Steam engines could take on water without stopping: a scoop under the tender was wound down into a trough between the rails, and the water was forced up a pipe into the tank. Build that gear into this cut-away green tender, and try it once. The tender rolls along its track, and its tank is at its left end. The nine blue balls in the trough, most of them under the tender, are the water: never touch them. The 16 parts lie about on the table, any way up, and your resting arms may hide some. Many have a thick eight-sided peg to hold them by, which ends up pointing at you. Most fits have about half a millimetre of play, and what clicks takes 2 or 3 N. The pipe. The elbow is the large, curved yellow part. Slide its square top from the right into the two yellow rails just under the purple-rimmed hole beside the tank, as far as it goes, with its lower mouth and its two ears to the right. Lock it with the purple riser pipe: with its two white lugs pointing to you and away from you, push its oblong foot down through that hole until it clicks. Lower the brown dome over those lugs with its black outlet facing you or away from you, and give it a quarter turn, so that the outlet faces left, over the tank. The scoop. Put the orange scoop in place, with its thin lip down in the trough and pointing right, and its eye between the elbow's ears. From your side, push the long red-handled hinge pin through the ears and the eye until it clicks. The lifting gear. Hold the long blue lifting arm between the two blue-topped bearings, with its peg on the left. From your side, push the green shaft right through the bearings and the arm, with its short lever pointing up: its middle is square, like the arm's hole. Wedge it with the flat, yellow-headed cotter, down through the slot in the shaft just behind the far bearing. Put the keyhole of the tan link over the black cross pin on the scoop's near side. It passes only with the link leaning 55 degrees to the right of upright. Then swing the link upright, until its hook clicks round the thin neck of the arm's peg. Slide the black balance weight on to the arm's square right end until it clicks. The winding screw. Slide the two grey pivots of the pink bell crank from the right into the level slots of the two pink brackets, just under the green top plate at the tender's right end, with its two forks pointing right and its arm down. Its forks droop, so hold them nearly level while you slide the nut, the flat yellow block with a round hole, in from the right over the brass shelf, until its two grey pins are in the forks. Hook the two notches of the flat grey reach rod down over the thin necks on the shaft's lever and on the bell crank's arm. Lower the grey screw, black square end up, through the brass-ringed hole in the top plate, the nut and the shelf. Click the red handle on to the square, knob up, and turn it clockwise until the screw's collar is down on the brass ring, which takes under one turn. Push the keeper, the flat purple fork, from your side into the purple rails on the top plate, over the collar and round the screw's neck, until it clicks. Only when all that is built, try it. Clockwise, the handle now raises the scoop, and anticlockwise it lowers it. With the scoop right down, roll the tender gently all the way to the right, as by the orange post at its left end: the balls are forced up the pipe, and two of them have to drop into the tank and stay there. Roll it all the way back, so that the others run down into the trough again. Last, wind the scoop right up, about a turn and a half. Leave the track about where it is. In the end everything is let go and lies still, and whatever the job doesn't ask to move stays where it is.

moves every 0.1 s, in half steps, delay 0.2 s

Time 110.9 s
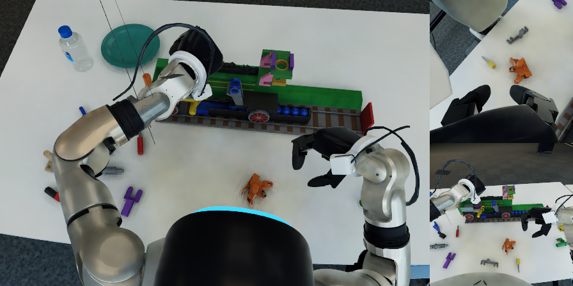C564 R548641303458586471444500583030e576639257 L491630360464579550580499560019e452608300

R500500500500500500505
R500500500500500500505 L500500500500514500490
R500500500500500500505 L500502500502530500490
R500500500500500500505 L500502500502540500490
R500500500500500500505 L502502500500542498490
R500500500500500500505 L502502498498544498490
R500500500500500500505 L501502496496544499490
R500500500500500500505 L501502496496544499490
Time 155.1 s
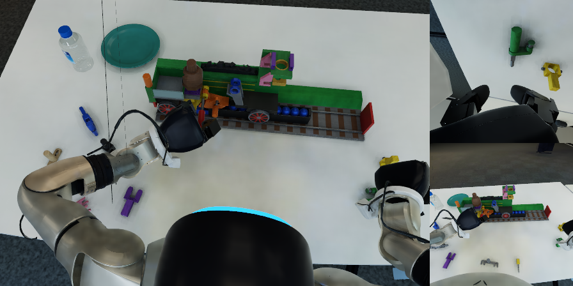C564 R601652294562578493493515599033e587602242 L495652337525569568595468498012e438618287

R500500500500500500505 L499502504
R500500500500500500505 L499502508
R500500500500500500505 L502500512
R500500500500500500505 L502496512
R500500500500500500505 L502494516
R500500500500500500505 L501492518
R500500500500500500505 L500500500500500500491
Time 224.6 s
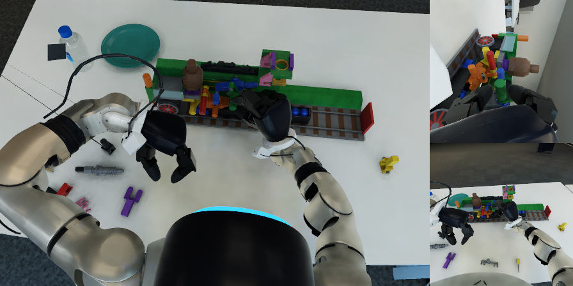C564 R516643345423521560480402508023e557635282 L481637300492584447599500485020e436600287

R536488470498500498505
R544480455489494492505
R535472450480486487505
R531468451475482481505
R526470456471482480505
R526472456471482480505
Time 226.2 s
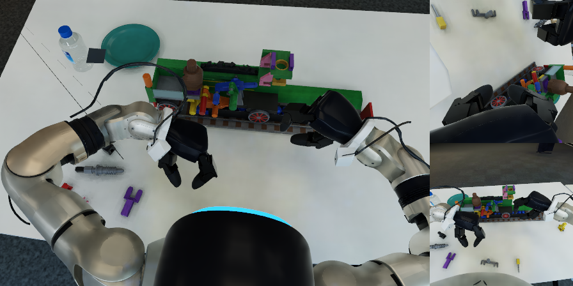C564 R542633320440580507429443541023e585612264 L493643298492584446599499485021e441604292

R529478478484490484505 L569538490502500502507
R529482476482492484505 L567538490503500504508
R528482474480492485505 L568538492505500503507
R528482474480492487505 L566538494505498503507
R528482474480490487505 L566538496504496501508
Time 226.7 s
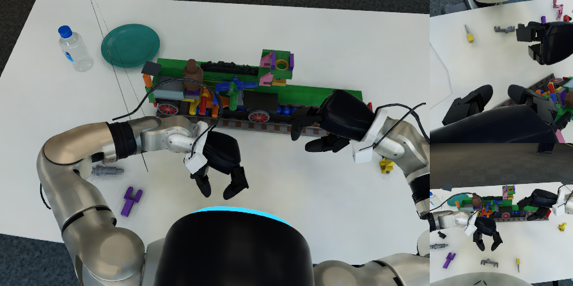C564 R547630314452587490418460541023e585609264 L509651294491583445599499484025e450610298

R531482475480490485505 L568540496504496501507
R529482476482492484505 L566538496504498501507
R529484476482494486505 L559534500504498501506
R525486476484494488505 L549530501504498501505
R521486481486494490505 L539524502506498501505
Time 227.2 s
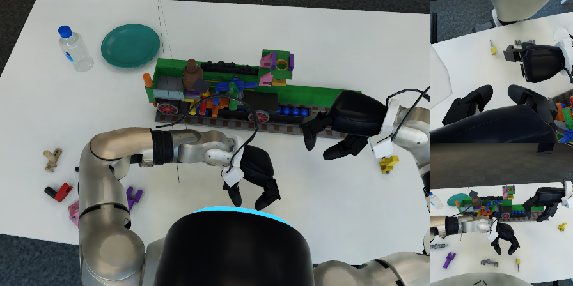C564 R553627308466590472410478539023e585605264 L524658292491583445599500484028e463617302

R518488485489496492505 L533520501506498501505
R515490492493498495505 L522514501504500501505
R515490492493498495505 L518512501504500501505
R515488492493498495505 L516510502504500501505
R513488492493498495505 L516510500504502499505
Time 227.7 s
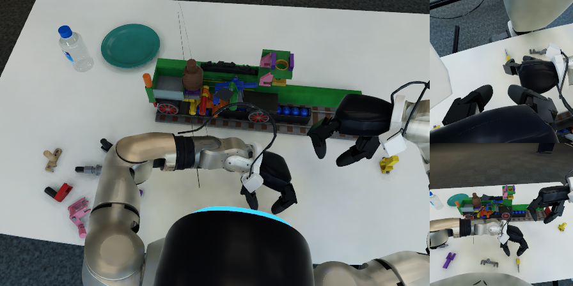C564 R556625304476589462407490536023e585603264 L531662292492583445599500486028e471620302

R513490492493498495505 L514510500504502499505
R513490492491498495505 L514510498
R513490492491498495505 L514510496
R509492495495500497505 L510508499
R504494497498500500505 L504504499
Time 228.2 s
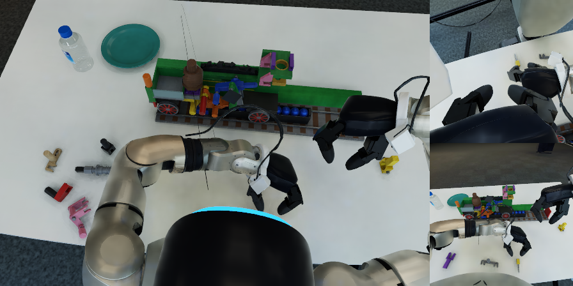C564 R559624302483588455405498533023e585602264 L535664291492583445599500486028e474621301

R502496500500502502505
R500496502500502502505
R500496502502502502505
R503496504502502502505
R500496502502502502505
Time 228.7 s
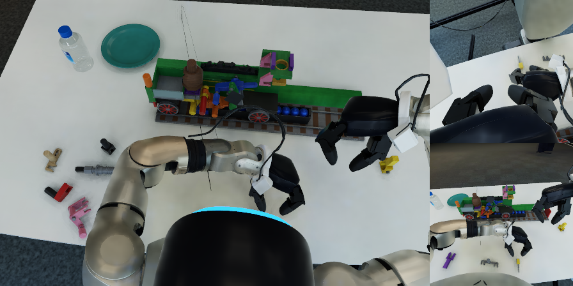C564 R560624301484587454406500533023e585602265 L535665291492583445599501486028e475622301

R500498502502500502505
R500500502500500502505
R500500500500500502505
R500500500500500500505
R502502500500500500505
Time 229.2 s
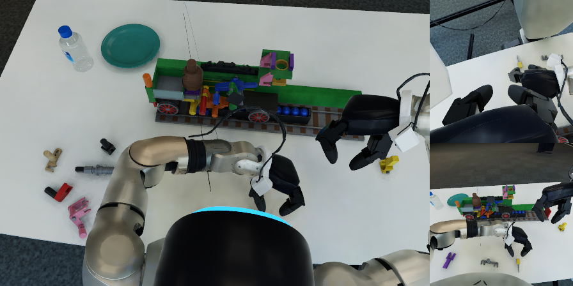C564 R559623301483587455406498533023e585602265 L535665291491584446599501485028e475622301

R500502500500500500505
R500502500500500500505
R500500500500500500505
R500500500500500500505
R500500500500500500505 L501512492
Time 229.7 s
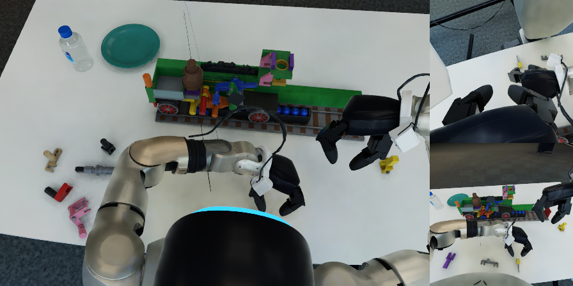C564 R560623301483587455406498533023e585602265 L535665291491584447599501485028e475622301

R500500500500500500505 L500522486
R500500500500500500505 L498526484
R500500500500500500505 L496524486
R500500500500500500505 L497516490
R500500500500500500505 L499514492
R500500500500500500505 L499514490
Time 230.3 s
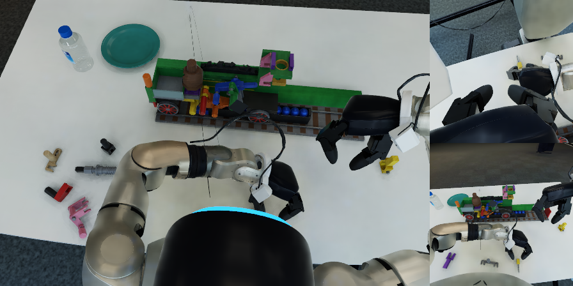C564 R560623301483587455406498533023e585602265 L535669289492584447599500485028e475624300

R500500500500500500505 L497518490
R500500500500500500505 L497518490
R500500500500500500505 L497518490
R500500500500500500505 L497512494498500500469
R500500500500500500505 L496508499498500502469
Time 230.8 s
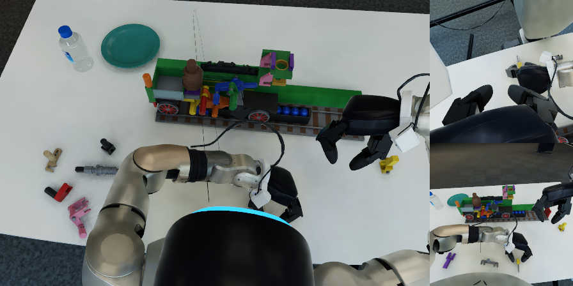C564 R560623301483587455406498533023e585602265 L535671287492584447599500485028e475625299

R500500500500500500505 L498504498498500500481
R500500500500500500505 L498504498498500500491
R500500500500500500505 L498504498498500500491
R500500500500500500505 L498504498498498502491
R500500500500500500505 L498504498
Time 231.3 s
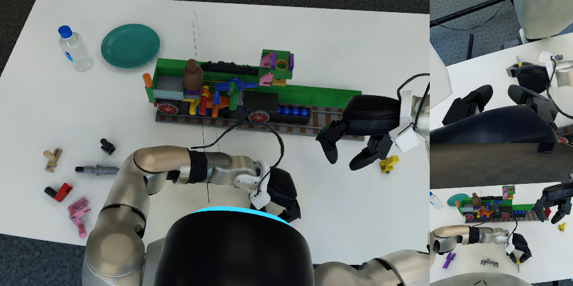C564 R560623301483587455406498533024e585602265 L535672286492584447599500484012e475626299

R500500500500500500505 L498504498
R500500500500500500505 L498504498
R500500500500500500505 L498504498
R500500500500500500505 L498504498
R500500500500500500505 L498504498
R500500500500500500505 L498504498
R500500500500500500505 L498504498
R500500500500500500505 L498488498
R500500500500500500505 L498474498
R500500500500500500505 L495446509504498497491
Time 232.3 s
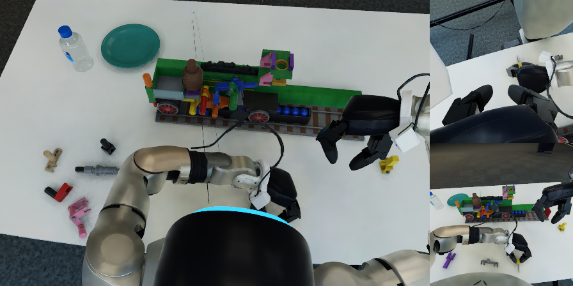C564 R560623301483587455406498533024e585602265 L535672286491584447599501485011e474624300

R500500500500500500505 L497426521509494493491
R500500500500500500505 L493406535517490489491
R500500500500500500505 L490394544522488487492
R500500500500500500505 L488388554528486486492
R500500500500500500505 L486388559532486485492
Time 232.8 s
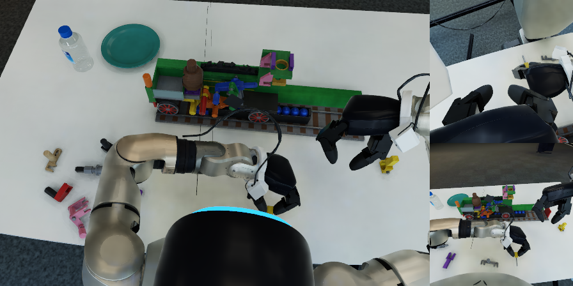C564 R560623301483587455406498533024e585602265 L532657293496590456600499490011e468616302

R500500500500500500505 L485390563534486483492
R500500500500500500505 L484394567536486483492
R500500500500500500505 L482400571538488482492
R500500500500500500505 L482404573540488484492
R500500500500500500505 L481414578542490484492
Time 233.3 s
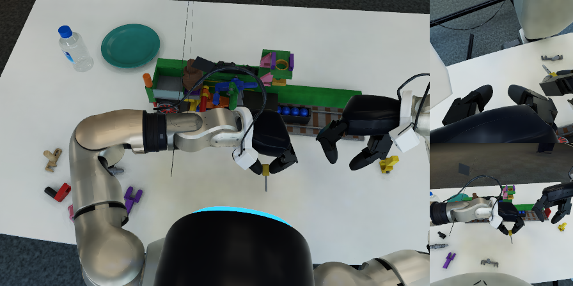C564 R560623301483587455406498533024e585602265 L528635308509598481600490501011e459604303

R500500500500500500505 L480420582544490485492
R500500500500500500505 L478434582544492485492
R500500500500500500505 L477442580543492488492
R500500500500500500505 L483458561533494489492
R500500500500500500505 L483462563533494491492
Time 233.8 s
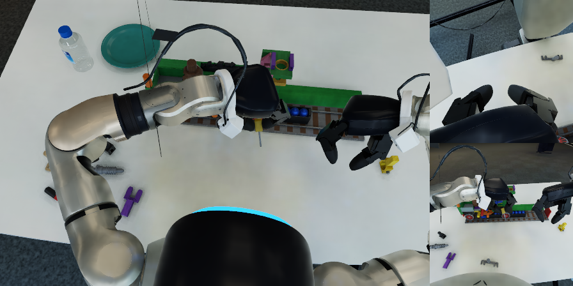C564 R560623301483587455406498533024e585602265 L523622324518598511598481501011e455598301

R500500500500500500505 L480464572539494490492
R500500500500500500505 L482470559531494491492
R500500500500500500505 L479478564533496493492
R500500500500500500505 L476486572535496493492
R500500500500500500505 L477492562530494496492
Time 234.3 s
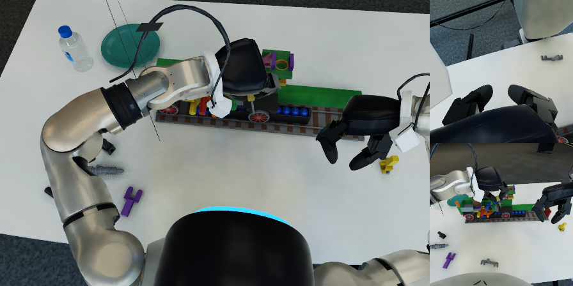C564 R560623301483587455406498533024e585602265 L520618336523592533597476499011e454597301

R500500500500500500505 L478502560530496496492
R500500500500500500505 L478506568534498495492
R500500500500500500505 L478506560528496498492
R500500500500500500505 L478510556526496500492
R500500500500500500505 L479512552524498499492
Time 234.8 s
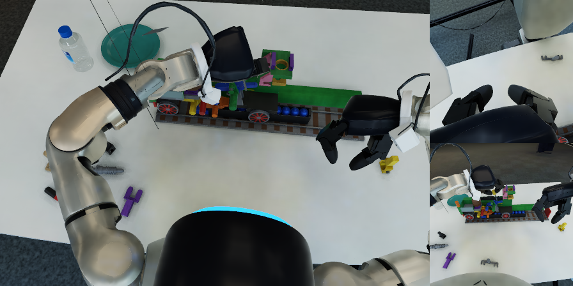C564 R560623301483588455406498533024e585602265 L516620350525581553596474494011e455599301

R500500500500500500505 L481512547520498499492
R500500500500500500505 L481510539518496499492
R500500500500500500505 L485510533514496498492
R500500500500500500505 L486510528512496498492
R500500500500500500505 L488506526512498498492
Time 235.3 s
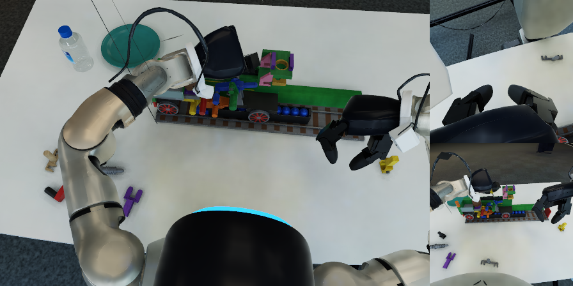C564 R560623301483588455406498533024e585602265 L514624358525573563596475491011e458602303

R500500500500500500505 L491498520508498499492
R500500500500500500505 L492498515506496499492
R500500500500500500505 L492502513506496499492
R500500500500500500505 L494504513506498499492
R500500500500500500505 L492504515506498499492
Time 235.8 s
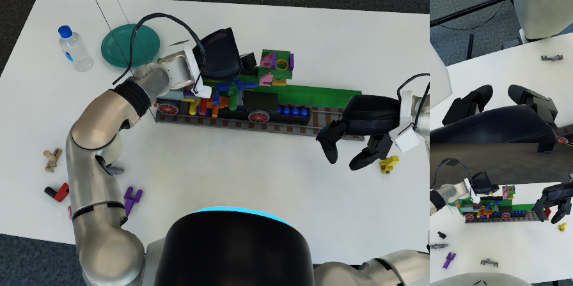C564 R560623301483588455406498533024e585602265 L513627360525570566596475490011e460604303

R500500500500500500505 L492502515506498499492
R500500500500500500505 L492498511
R500500500500500500505 L493494509
R500500500500500500505 L493492507
R500500500500500500505 L493492507
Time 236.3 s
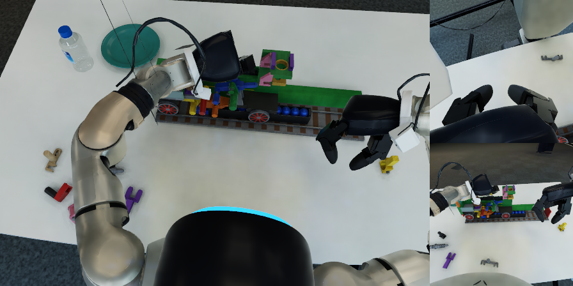C564 R560623301483588455406498533024e585602265 L513629362526569568596476488011e461605303

R500500500500500500505 L495492505
R500500500500500500505 L495492507
R500500500500500500505 L497492505
R500500500500500500505 L497494505
R500500500500500500505 L500494502
R500500500500500500505 L500494500
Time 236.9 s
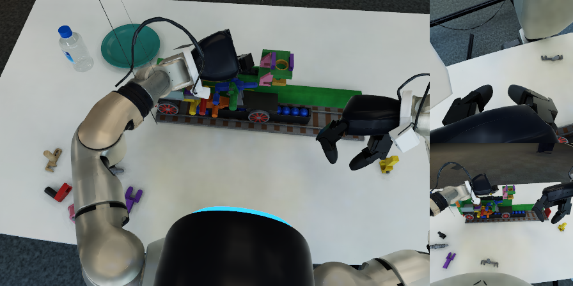C564 R560623301483588455406498533024e585602265 L512629362525569568596476489011e461605303

R500500500500500500505 L500496500
R500500500500500500505
R500500500500500500505
R500500500500500500505
R500500500500500500505
R500500500500500500505 L502506500497500494492
R500500500500500500505 L502512500497500490492
R500500500500500500505 L498516502496500484492
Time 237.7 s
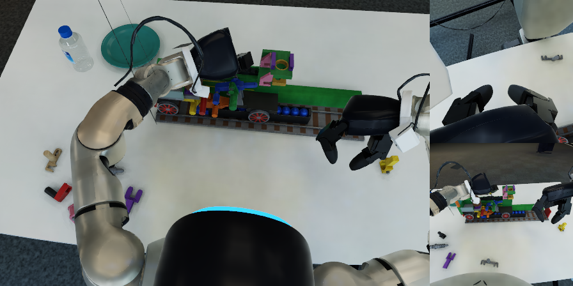C564 R560623301483588455406498533024e585602265 L512628363525568569596475489011e461606303

R500500500500500500505 L494516503495498480492
R500500500500500500505 L492514503497498478492
R500500500500500500505 L494512503497498480492
R500500500500500500505 L496508503498498488492
R500500500500500500505 L498506502499500494492
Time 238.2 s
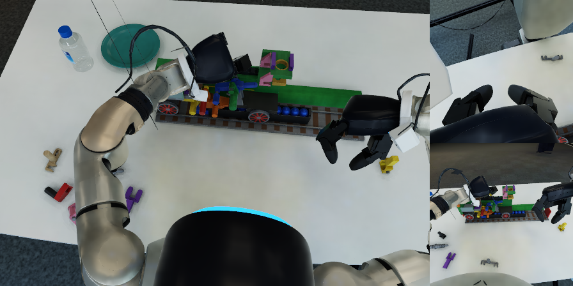C564 R560623301483588455406498533024e585602265 L512631363534566567592463490011e461608303

R500500500500500500505 L498506500
R500500500500500500505 L498508500
R500500500500500500505 L498508498
R500500500500500500505 L498508498
R500500500500500500505 L498506500
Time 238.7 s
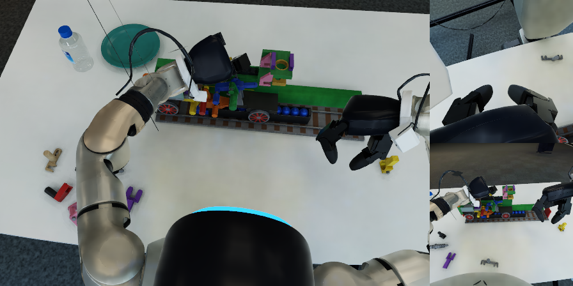C564 R560623301483588455406498533024e585602265 L512631363536565567591460490011e462610303

R500500500500500500505 L500502500
R500500500500500500505
R500500500500500500505
R500500500500500500505
R500500500500500500505 L498502500500498502492
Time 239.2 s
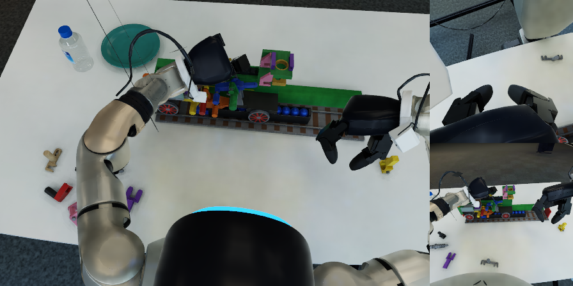C564 R560623301483588455406498533024e585602265 L512632363536565567591460490011e461610303

R500500500500500500505 L498502500500496502492
R500500500500500500505 L500502500
R500500500500500500505
R500500500500500500505 L500502502
R500500500500500500505 L500504500
R500500500500500500505 L500506500
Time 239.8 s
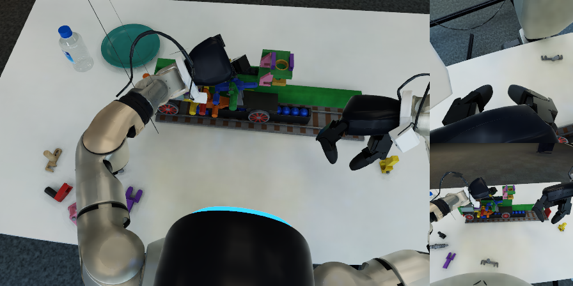C564 R560623301483588455406498533024e585602265 L512632363534565567592461491011e461610303

R500500500500500500505 L500506500
R500500500500500500505 L500504500
R500500500500500500505 L500506500
R500500500500500500505 L500506500
R500500500500500500505 L498506500
R500500500500500500505 L498506500
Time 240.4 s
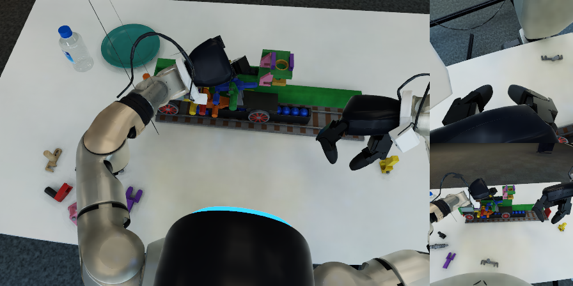C564 R560623301483588455406498533024e585602265 L511633363535565567591460491011e461611303

R500500500500500500505 L498506500
R500500500500500500505 L500504500
R500500500500500500505
R500500500500500500505
R500500500500500500505
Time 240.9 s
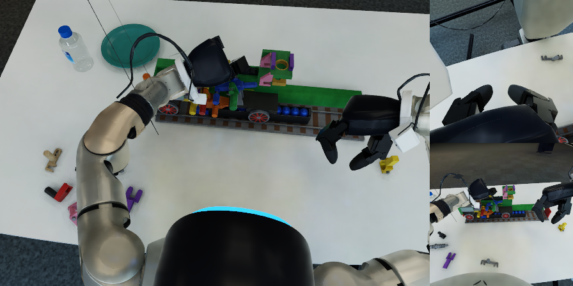C564 R560623301483588455406498533024e585602265 L511633363535565567591460491011e461610303

R500500500500500500505
R500500500500500500505
R500500500500500500505
R500500500500500500505 L502500500501500506492
R500500500500500500505 L504500499501500510492
R500500500500500500505 L506498499502500514492
R500500500500500500505 L506498499504500516492
R500500500500500500505 L506498499504500516492
R500500500500500500505 L506498501504500516492
R500500500500500500505 L506498501502500516492
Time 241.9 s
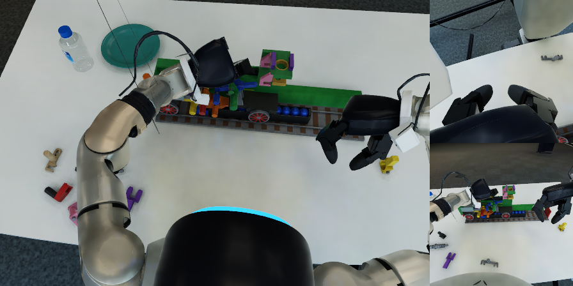C564 R560623301483588455406498533024e585602265 L512634363529567568595469491011e462609303

R500500500500500500505 L506498501502500514492
R500500500500500500505 L506500499501500510492
R500500500500500500505 L504502499
R500500500500500500505
R500500500500500500505
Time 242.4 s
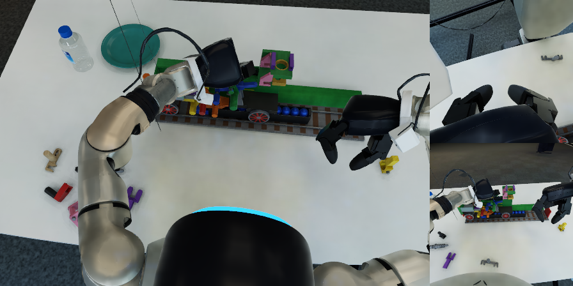C564 R560623301483588455406498533024e585602265 L513635362523569569597477490011e463608304

R500500500500500500505 L500496502
R500500500500500500505 L500496502
R500500500500500500505 L500496500
R500500500500500500505 L500496500
R500500500500500500505
R500500500500500500505
R500500500500500500505
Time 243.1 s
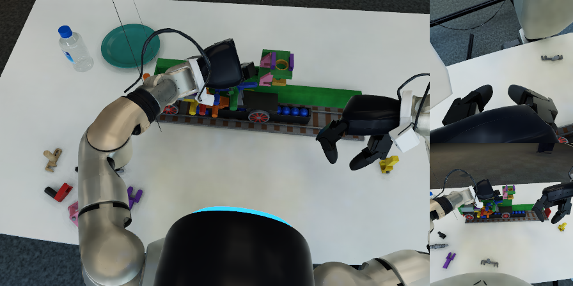C564 R560623301483588455406498533024e585602265 L514635362522569569597478490011e463608304

R500500500500500500505 L500500500
R500500500500500500505 L502504500
R500500500500500500505 L502506500
R500500500500500500505 L504510499
R500500500500500500505 L506514497
R500500500500500500505 L504514497
R500500500500500500505 L504514497
R500500500500500500505 L504514497
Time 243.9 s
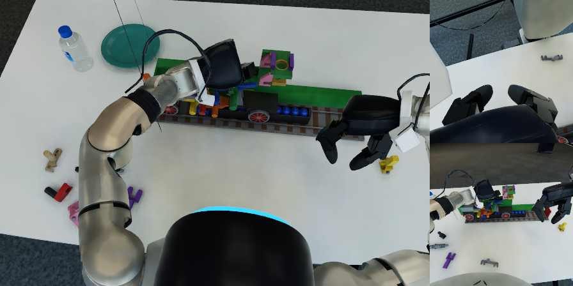C564 R560623301483588455406498533024e585602265 L514635363522568569597478490011e463608304

R500500500500500500505 L504514497
R500500500500500500505 L504514497
R500500500500500500505 L504514499
R500500500500500500505 L504516499
R500500500500500500505 L504512499
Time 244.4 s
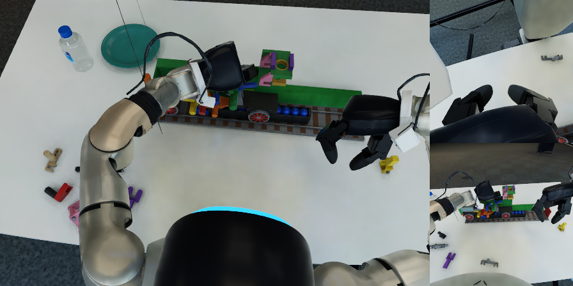C564 R560623301483588455406498533024e585602265 L514637362523568569597478490011e464609304

R500500500500500500505 L504512497
R500500500500500500505 L502508498
R500500500500500500505 L502508498
L504508497
L502508498
L502508498
L500500500
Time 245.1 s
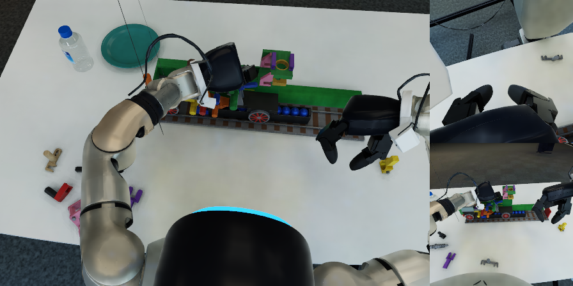C564 R560623301483588455406498533024e585602265 L515637362523568570597478490011e464610304

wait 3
L502500498
L502502498
L502504498
L502506498
L502506498
L502508498
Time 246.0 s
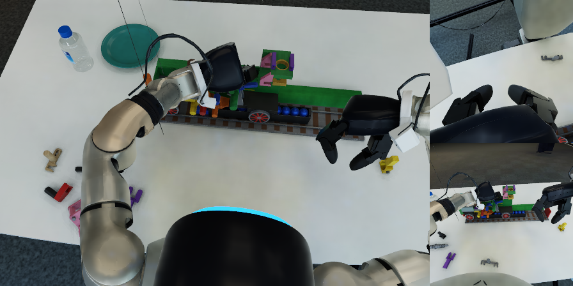C564 R560623301483588455406498533024e585602265 L515637362523568569597478490011e464610304

L502510498
L502512498
L504514497
L504516497
L502514498
L498514498
L496514499
L496514499
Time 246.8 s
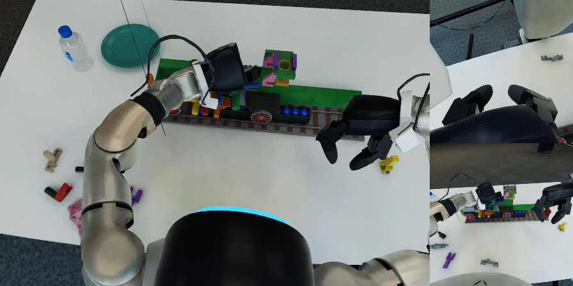C564 R560623301483588455406498533024e585602265 L516637362524568570597477489011e465610304

L498514498
L498514498
L496514499
L496514499
L495512495
L493510493
L493510495496500503518
L493510495496500503518
L493510497496500503513
L496504499500500500509
L498502500500500500507
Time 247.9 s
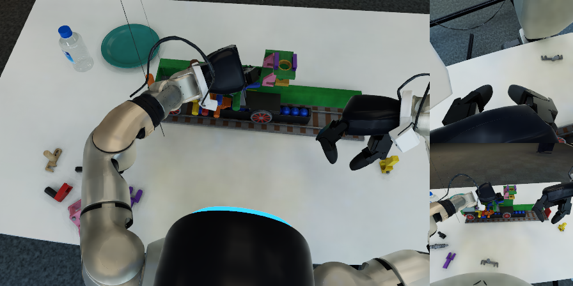C564 R560623301483588455406498533024e585602265 L515639362522569569597478490017e464610304

L498502498500500500506
L498502500500500500506
L500500500500500500505
L494486485500500500505
L489470467500500500505
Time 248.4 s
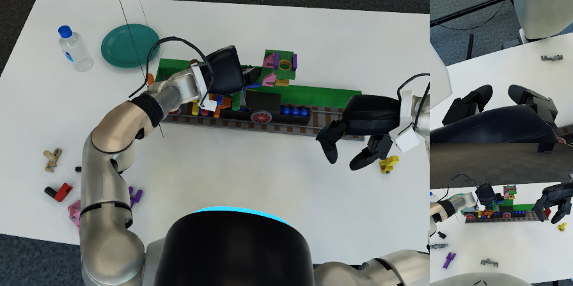C564 R560623301483588455406498533024e585602265 L515639362522569569597478490019e462610303

L473468453497490494505
L463474451494482489500
L454482450491476481507
L450488451489472479507
L465486469493478483506
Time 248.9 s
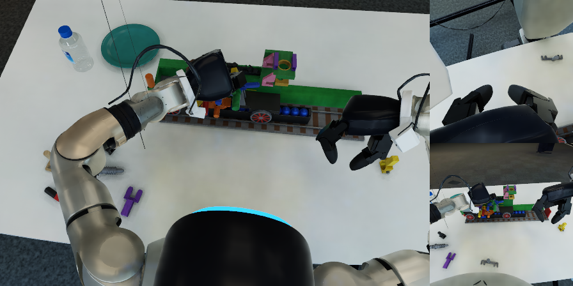C564 R560623301483588455406498533024e585602265 L505636354516571569597477501020e450609298

L464484473494476485508
L451490471492470485508
L458492478494476487507
L460490476494476485509
L448494473492470485508
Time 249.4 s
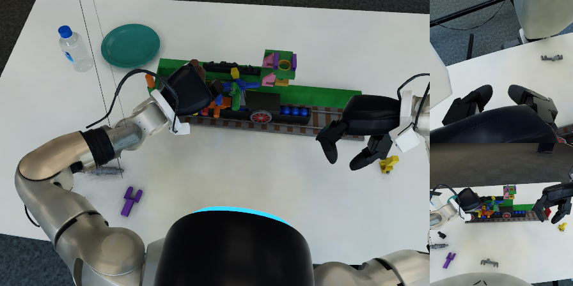C564 R560623301483588455406498533024e585602265 L494636347509575566592468524023e439609290

L457494480492474487507
L459492480494474487509
L446496476490470485508
L457498480492476489507
L459496482492476489506
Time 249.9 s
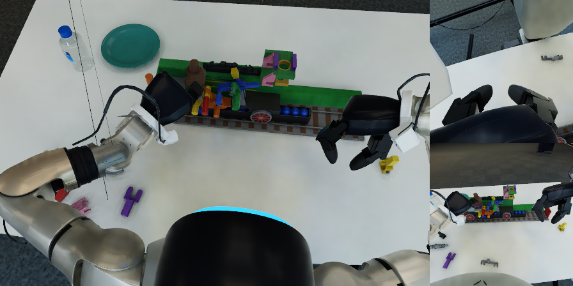C564 R560623301483588455406498533024e585602265 L482637341501579561581464546028e434608284

L446500480490470487506
L429506474486462486505
L431504474486460486505
L432504476486460486505
L430504476486460486505
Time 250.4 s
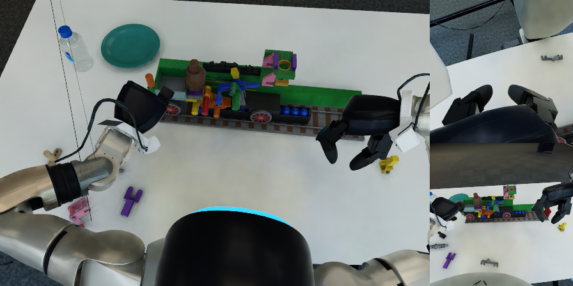C564 R560623301483588455406498533024e585602265 L468639336493585552564464568029e429605276

L428508478486460486505
L428508480486460486505
L428510480486460488505
L426512480486460488505
L425516483486460488505
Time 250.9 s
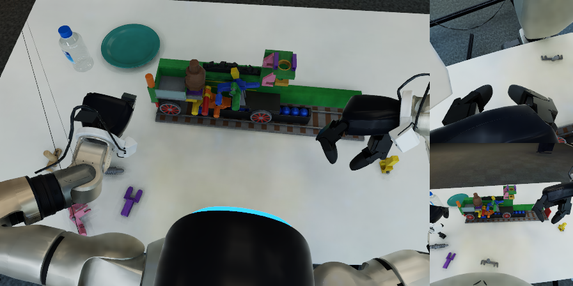C564 R560623301483588455406498533024e585602265 L452641331488592537535469588029e428600270

L421516485486460486500
L421518487486460486500
L419518488484460488500
L417520488484458488500
L413522488484458488500
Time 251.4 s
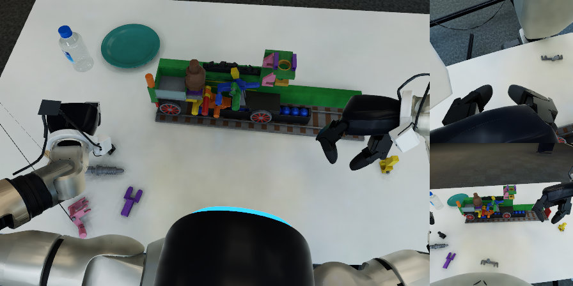C564 R560623301483588455406498533024e585602265 L436646327489597522504478598030e427596267

L440514491491472493500
L440514493491472493500
L434522489489468492500
L438518491489472494500
L444516490491476493500
